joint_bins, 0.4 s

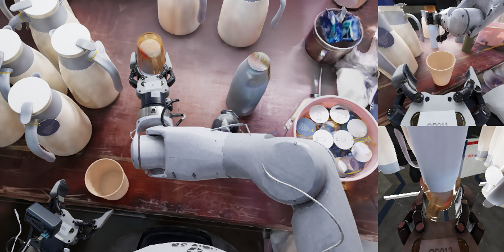R joints 6 -106 -43 -76 -98 -47 69, 561 150 198, 98 20 0, -20 98 2, 72. L joints 111 2 -20 -135 31 38 68, 223 242 136, 91 -41 -3, -41 -91 0, 126. Camera 142 26 874, 34 1 -94, 12 -99 3

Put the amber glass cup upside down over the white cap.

124 125 123 132 130 132 129 64 128 128 128 128 128 128 128 255
